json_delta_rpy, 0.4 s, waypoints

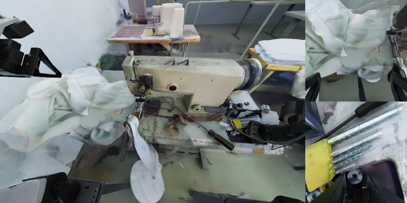R 279 -409 10, 42 -11 -90, -26 -96 -1, 32. L 271 354 322, 49 -1 -87, 0 -100 1, 98. Camera 61 5 476, 62 9 -78, 9 -100 -5

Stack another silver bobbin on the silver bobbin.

{"right": {"position": {"x": -3.1, "y": 2.2, "z": -1.0}, "rotation": {"roll": -0.2, "pitch": 0.6, "yaw": -0.1}, "grip": 0.30}}
